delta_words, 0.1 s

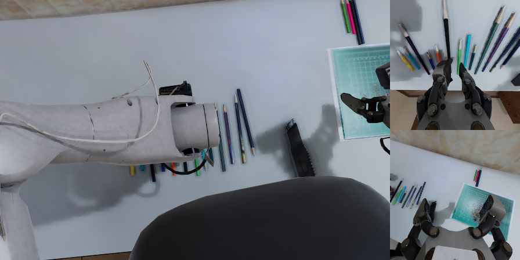R 338 807 222, -35 58 73, 90 -1 44, 121. L -11 968 115, 0 100 0, 99 0 15, 14. Camera 1008, 0 99 15, 100 0 0

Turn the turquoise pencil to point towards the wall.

L right 26 away 8 tipaway 0 close 1
